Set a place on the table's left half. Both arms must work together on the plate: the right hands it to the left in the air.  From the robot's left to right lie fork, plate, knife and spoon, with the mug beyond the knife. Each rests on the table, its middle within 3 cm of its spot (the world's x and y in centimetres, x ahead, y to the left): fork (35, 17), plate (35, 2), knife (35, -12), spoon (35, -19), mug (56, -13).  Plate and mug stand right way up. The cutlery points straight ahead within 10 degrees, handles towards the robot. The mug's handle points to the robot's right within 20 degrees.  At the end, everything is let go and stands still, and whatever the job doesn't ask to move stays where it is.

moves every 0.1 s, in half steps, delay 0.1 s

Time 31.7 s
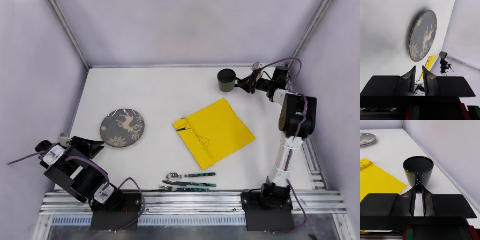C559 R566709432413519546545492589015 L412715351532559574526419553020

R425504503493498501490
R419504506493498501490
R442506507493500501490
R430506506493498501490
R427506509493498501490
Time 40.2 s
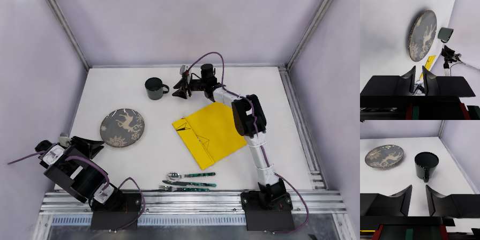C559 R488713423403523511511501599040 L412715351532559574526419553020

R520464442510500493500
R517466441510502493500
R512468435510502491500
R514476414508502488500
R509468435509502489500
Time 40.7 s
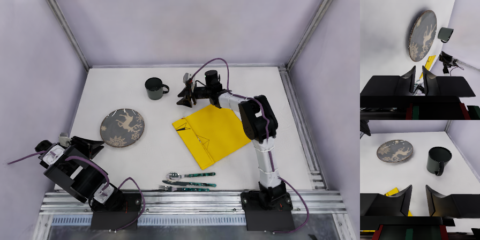C559 R492713409405529509510501599040 L412715351532559574526419553020

R512468435508502490495
R516476434506502489495
R524492413501504486500
R518490430502502487500
R515488430502502487500
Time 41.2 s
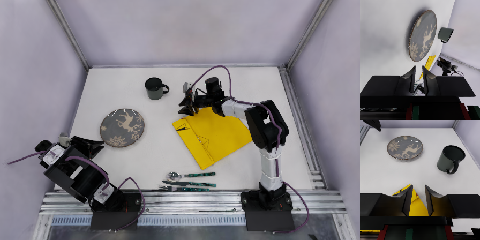C559 R494711396406534509509499600036 L412715351532559574526419553020

R516488429504502486500
R524498411498504483500
R521498427499504484500
R519494429501504486500
R521498427501504486500
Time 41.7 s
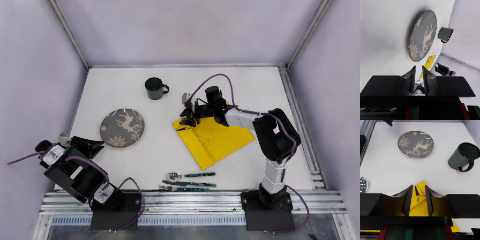C559 R495709380409540507507499600036 L412715351532559574526419553020

R527508411498504483500
R523504428498502486500
R522500429499502484495
R525504429498504483495
R529512409497504481500
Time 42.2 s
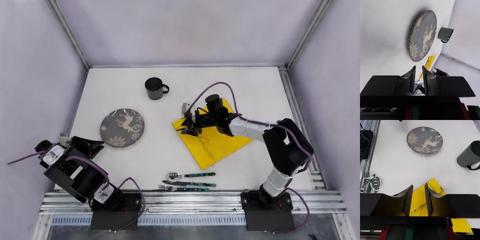C559 R496708368411545507507498600035 L412715351532559574526419553020

R524510425497504484500
R525510426497506484500
R528512429495508483500
R531518412493508480500
R528514429492506483500
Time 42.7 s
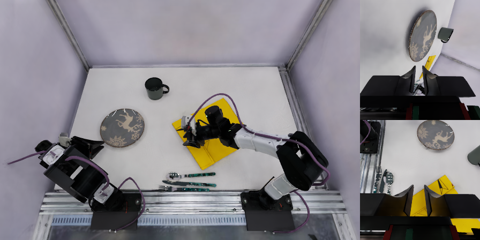C559 R498709351415552505504497600031 L412715351532559574526419553020

R528514429492508483500
R532518428491510481500
R536526411490510480500
R531520426491508481500
R532518434492510483495
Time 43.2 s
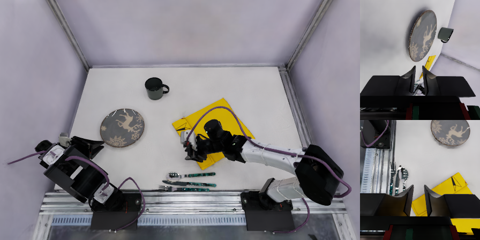C559 R500708335418558503502498600031 L412715351532559574526419553020

R533522432493512480495
R537526415491512478500
R533522432491510481500
R534526439493514480500
R535534447493514480500
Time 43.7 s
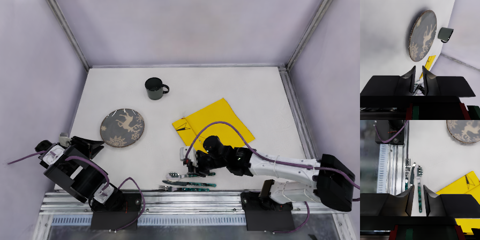C559 R501708320422562500500499600027 L412715351532559574526419553020

R538542444494514478500
R534536445494512481500
R528528472495514486500
R525532488498516489500
R523538495499514490500
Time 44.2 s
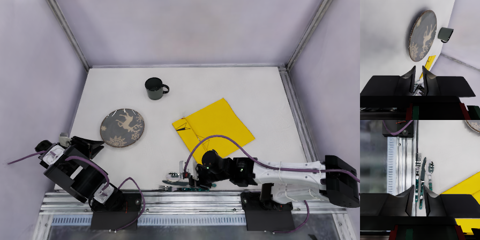C559 R503712309427568499500502600027 L412715351532559574526419553020

R521540497500512492500
R514532498499510496500
R507524502501510499500
R504524502500508500500
R504524499501508499500
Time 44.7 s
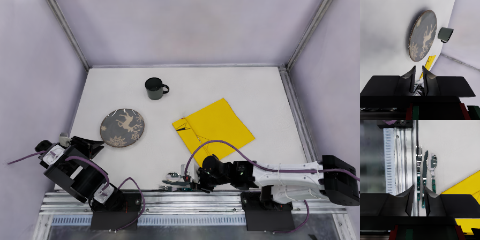C559 R506717307429571500503502600027 L412715351532559574526419553020

R504528499500508497500
R504524502500508497500
R504518504500508497500
R507514507500508497500
R507512507500508497500
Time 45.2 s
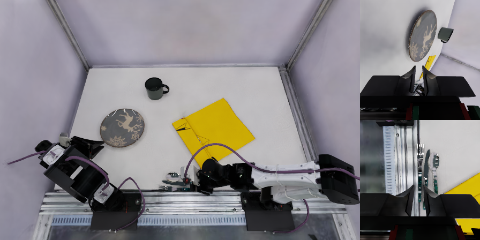C559 R506719306429571500503502600027 L412715351532559574526419553020

R507512507500508497500
R507512507500508497500
R505512506500506497500
R504510504
R503506503
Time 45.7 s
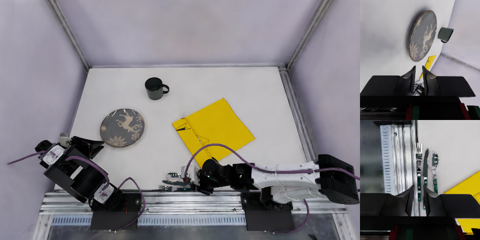C559 R506720307430571502505502600027 L412715351532559574526419553020

hold
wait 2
R496504498
R493508498
R488518495
R483526493
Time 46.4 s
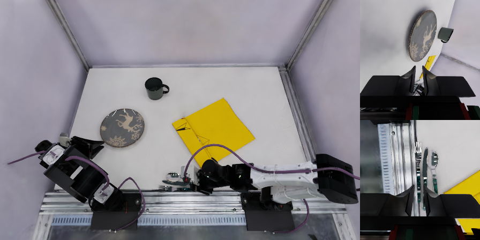C559 R506721307430571503506502600027 L412715351532559574526419553020

R482528492
R481526493
R483520496
R486516496
R490508498
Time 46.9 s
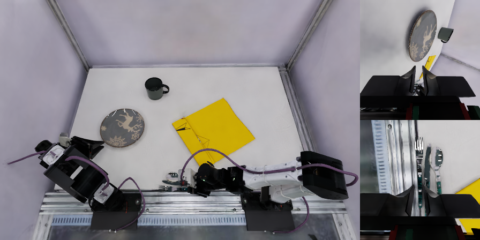C559 R504728306432573502506502600027 L412715351532559574526419553020

R492506500
R492508500
R493510498
R497516497
R497514497
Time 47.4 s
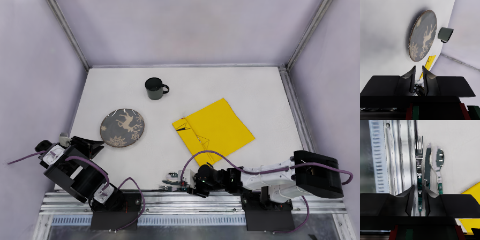C559 R503730306431572503506502600027 L412715351532559574526419553020

R496512498
R497508497
R502508496
R507510496
R507510496
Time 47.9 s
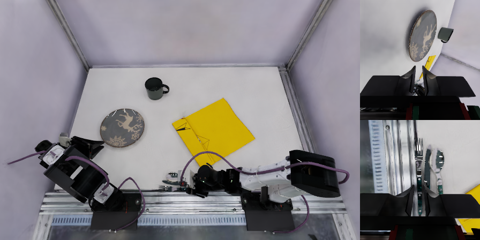C559 R502731307429570503506502600027 L412715351532559574526419553020

R507510496
R507510496
R507510496
R507510496
R509510498
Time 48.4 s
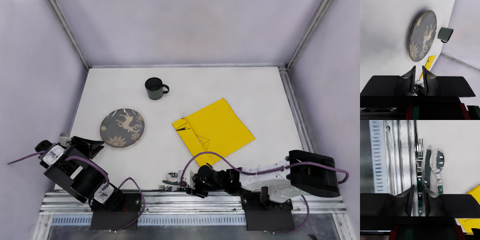C559 R502731306428570503506502600027 L412715351532559574526419553020

R509508498
R509508498
R509508498
R509508498
R509508498499500496474
R509508498499500496474
R508508500499500496483
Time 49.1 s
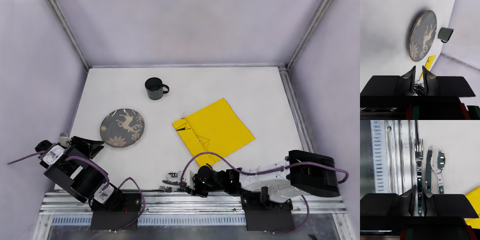C559 R502731306428570502506502600017 L412715351532559574526419553020

R508508503502500496489
R508508503502500496489
R508508503500500497489
R506500503
R501494504501500501490
R499484501503500506490 L508498500496502501500
R496474501502500509490 L518494502493504504500
R491462502504500513490 L536488507485506508500
R486448505503500519490 L546486509477508513500
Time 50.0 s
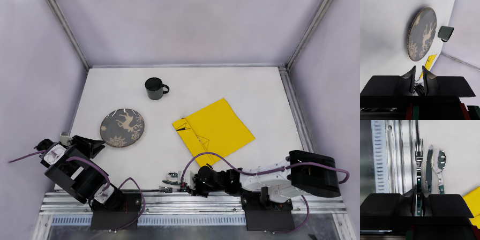C559 R503731306429570502505503600012 L414714351533560573528420553020

R477432507504500526490 L559484511467508517508
R467414508507500534490 L563482513458506519508
R460414509507500534490 L536486510467500517507
R445402528508508539490 L533484513464496519506
R437396546508516539490 L535486512461494522505
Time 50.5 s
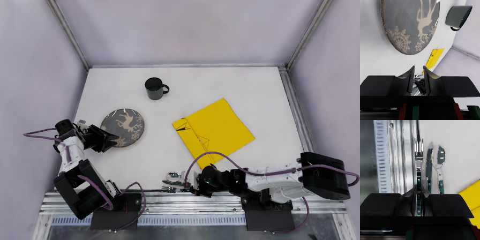C559 R506728305429570502506502600012 L429711354537572558542431559027

R435398548507518537490 L532488512465496521500
R424396568505528536490 L539482516466500522505
R417396584504536531490 L537486515461496525505
R421404577503534530490 L529490514466496522500
R425416584502538526490 L539488516463498525506
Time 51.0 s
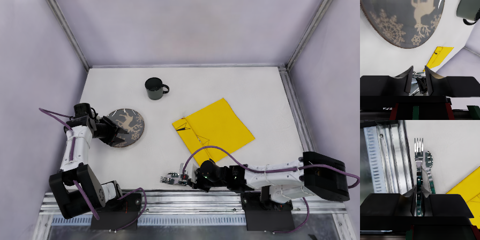C559 R503725313429569512518500598012 L441707356533585541553448566035

R430424587502542523490 L539488513462496526506
R432424577502536523490 L528490513466496525500
R429420588502542523490 L540488515466500525505
R429420594502544523490 L540488512463498528505
R431422584503538524490 L531490510468498527500
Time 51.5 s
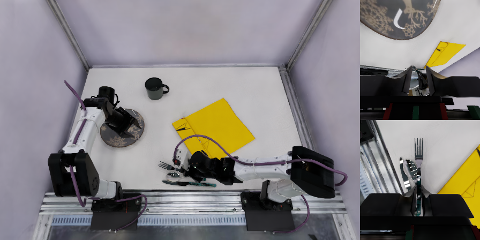C559 R500724323436573524535500594012 L452703359527593525562464570041

R433426590505540523490 L543488512466502528505
R436426590503542521490 L542490505465502529505
R438426583505538523490 L534492507468500527500
R438426580506536524490 L544510498473500524500
R444428569507530523490 L538524485476496521500
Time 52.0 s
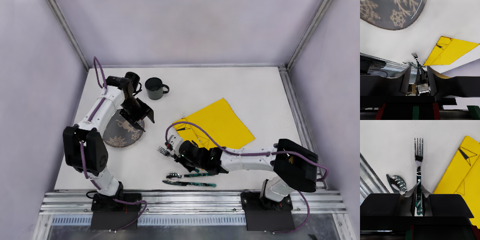C559 R496723336447577536556499583012 L466700363517598505571485569049

R444430564507528523490 L536528483481496520500
R443428562509524525490 L536526492486498518500
R448430555510522526490 L526526498492496515500
R451430550510518526490 L515524502496494514500
R450430546509516527490 L508522503499494511500
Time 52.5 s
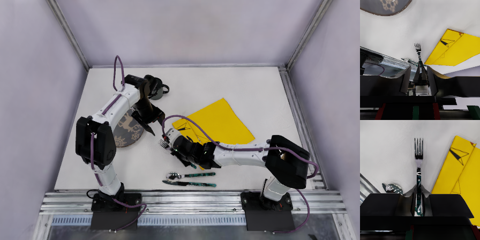C559 R494723342454579541565498576012 L476704360512599494572495569049

R448430544510514529490 L505524506501494513500
R448428544510512529490 L503526506501494510500
R447430543513512529490 L501530504499496511500
R447430543513512529490 L501534504499496511500
R445430544513512529490 L503534503499496511500
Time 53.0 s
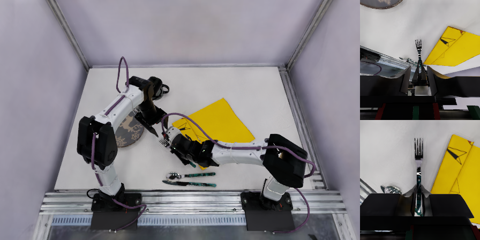C559 R494723344457580542567497574012 L479705359512599494571496570049

R446428541511510530490 L498530504499496511500
R447428540511510530490 L494528505499496511500
R449428538511508530490 L488524508499496511500
R447428537511508530490 L487522506499498511500
R447428537511508530490 L487522506499498511500
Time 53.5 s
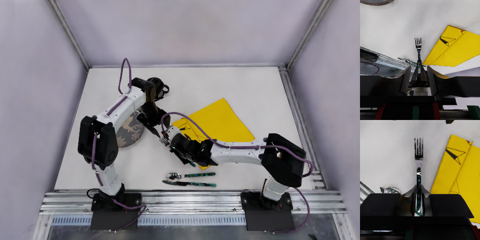C559 R494723345458580543569497573012 L481706358512599494571496570049

R450432531511506527490 L487522506499498511500
R462450524510504523490 L488520505498498510500
R475466514508502517490 L491514502498498507500
R484476509505502512490 L496506501
R491482505504500507490
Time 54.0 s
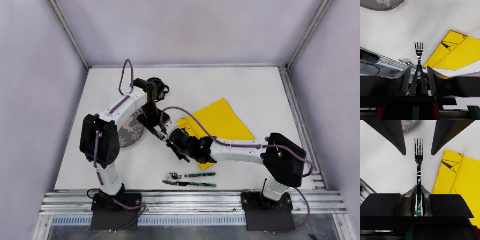C559 R489716348452574547571501571012 L479709359507600493571500571049

R497488503
R499490501
R500492500
R501494499
R501498499
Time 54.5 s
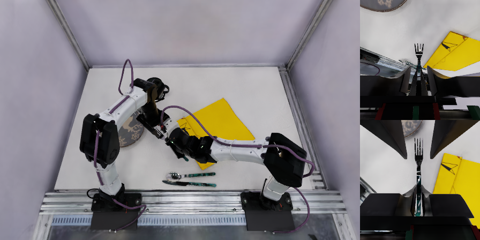C559 R488715349450572548571502570012 L479709359506600493570500571049

hold
R503504497
R503504497
R503504497
R503504497
R503504497
R503504497
R503504497
R503504497
R503504497 L504508496
R501504499 L510516491
R501504499 L515526484
R501504499 L519528483
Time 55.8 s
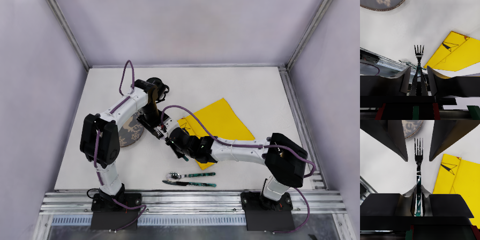C559 R488714349449571549571503570012 L479710359506600493571501571049

R501504499 L515518489
R501504499 L514512495
R501504499 L511508498506498497500
L512508495506498497500
R501502499 L510504496
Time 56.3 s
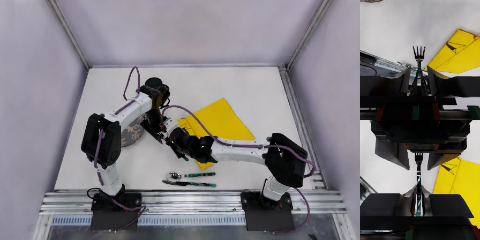C559 R488714349449571549571503570012 L482717355505600492571502570049

L510502496506498497500
L510500499506498497500
L509502495
L509500495
L506496497
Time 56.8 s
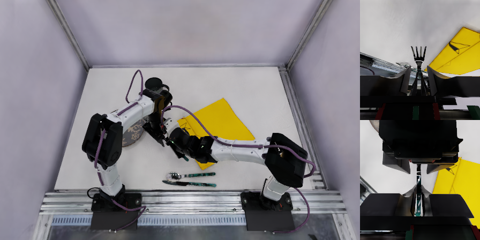C559 R488714349450571549571502570012 L484719354505600492571502570049

L504492502506498497500
L501488504506498497460
L500488503504498496460
L501488501503500497461
L500488500503500497488
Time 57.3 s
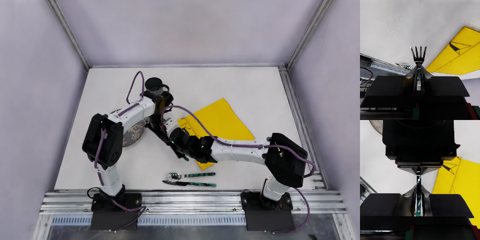C559 R488714349450572548571502570012 L485720354506600492571502571013

L499488501504500499488
L499488501504500499488
L499488501
L501492501
R501506499 L503496500
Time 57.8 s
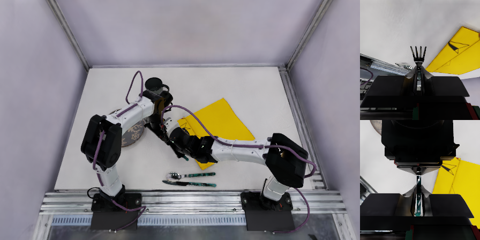C559 R488713349449571549571502570012 L484719354506600494571500571012

R503508497 L503496500
R503508497
R503506497
R503506497
R503506497
R503506497
R501506499
R503506497
R501506499
R501506499
R501506499499500499518
R501506499499500499518
R501506499499500499517
L499504499
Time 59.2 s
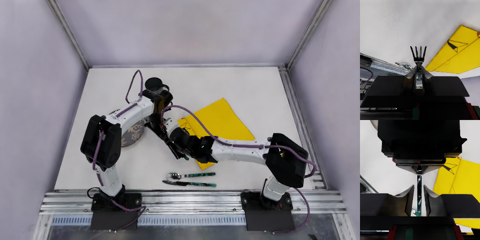C559 R488714349450572548571502571029 L485718354507600494571499571012

R497500503 L496508498
R496498504 L496508498
R496498504 L496508498
R503490497 L496508498
R510478491 L496508498
R524462476 L485508508
R539444462 L476508519
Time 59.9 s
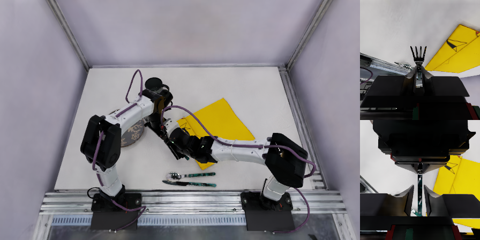C559 R489714348450573547571502571030 L485718354507600495571499571012

R549444453501488499500 L454508536
R547452447500476494500 L435508551499504501490
R539478451499466490500 L417508554500512503490
R535502452497460484500 L411508551500520503490
R531512456498458483500 L412510539498526504490
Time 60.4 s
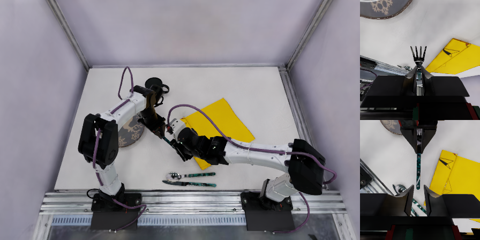C559 R495707343447573544566502575030 L476717361508600496570497572012

R528508459498458486500 L408512532498532504490
R526500460499458487500 L404512531498534504490
R524496464499460490500 L399512529497536506490
R521494473500468492500 L422512522497530506490
R523496474500468492500 L422512522497530506490
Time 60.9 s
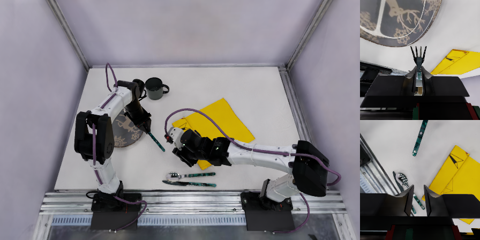C559 R497710336446578530548500588030 L460717366508600496578496562012

R524498473500468492500 L420512521497532506490
R527498470499464490500 L405512526497534506490
R524496476499470493500 L421512523497526506490
R524496473499470493500 L418512520497528506490
R524496473499468493500 L417512518497530506490
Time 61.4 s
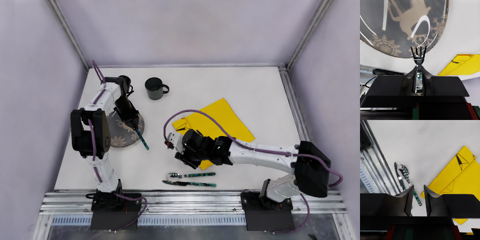C559 R499711333447582520534499594030 L446718370506600496586497552012

R526496469499464493500 L404512525497532506490
R523494474500470494500 L417512521497526506490
R523494474499468493500 L415512520497528506490
R523496471499466493500 L417512518496530504490
R526496469498464491500 L405512524496532504490
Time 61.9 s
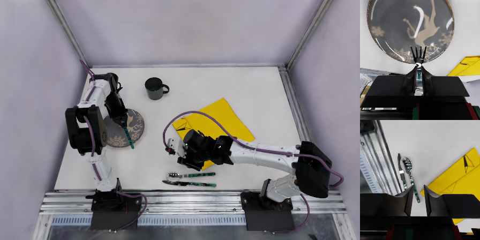C559 R502713329449585511520499598030 L433718373505600497592497540012

R520492474499470496500 L418514520496526504490
R520496474499470496500 L416514517496528504490
R518500475499468496500 L417512516496530504490
R521506473497464494500 L404512522496532504490
R518506475496470496500 L418514517496526504490
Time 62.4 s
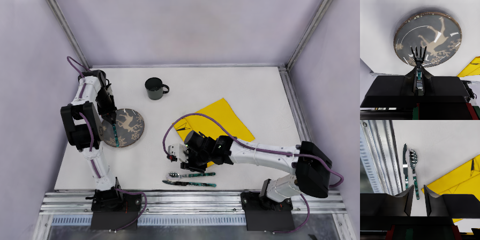C559 R504714325452588503504499600030 L419718377504600498596497527012

R517522480497476497500 L416516514493526504490
R515538481497482497500 L416516511493528504490
R515554481496484496500 L404512519494532503490
R508540488497486500500 L394522520494532503490
R498522491499488501500 L393530516493532504490
